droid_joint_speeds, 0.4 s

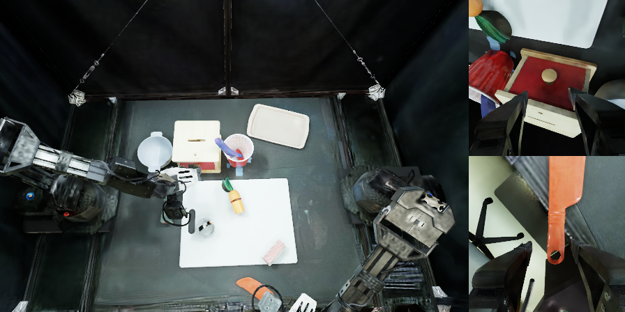R joints 50 31 -3 -13 60 94, -346 -140 27, 9 16 -98, 81 -59 -2, 47. L joints -6 -5 43 47 41 47, 76 124 100, 44 -35 -83, 4 93 -37, 50. Camera -239 9 919, 40 -3 -91, -3 -100 1

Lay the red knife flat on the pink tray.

[0.00, 0.01, -0.01, 0.01, 0.01, -0.01, 0.32, 0.00, 0.00, 0.00, 0.00, 0.00, 0.00, 0.28]
